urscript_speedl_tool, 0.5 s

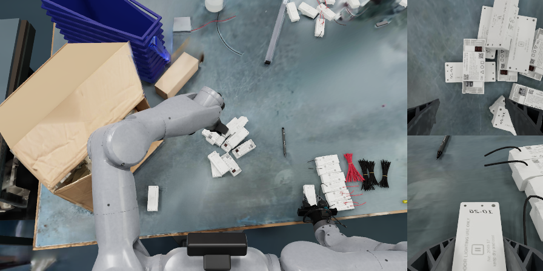R 431 1200 210, -1 59 81, 100 0 1, 37. L 44 1059 435, 12 98 15, 80 0 -60, 59. Camera 1220, 1 93 36, 100 -1 0

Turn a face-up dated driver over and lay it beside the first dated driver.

speedl(in_tool([0.000, 0.001, 0.000, -0.01, 0.00, 0.01]), a=5) # right
rq_move(84) # right
speedl(in_tool([0.013, 0.000, -0.003, -0.01, -0.02, 0.08]), a=5) # left
rq_move(63) # left
